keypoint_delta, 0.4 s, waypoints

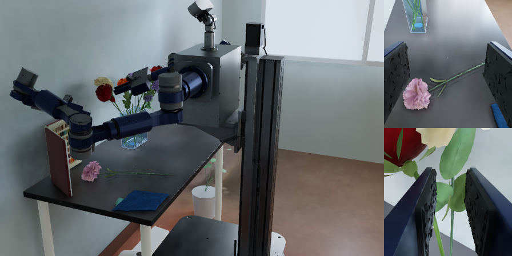R -362 532 1986, -92 38 10, -1 -29 96, 19. L -418 499 1515, 41 46 79, 89 -1 -45, 51. Base. Camera 844, 0 34 94, 100 0 0

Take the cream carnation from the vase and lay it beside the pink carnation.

R441527511500500495500498504 L500500500504500499496500503 B500500500
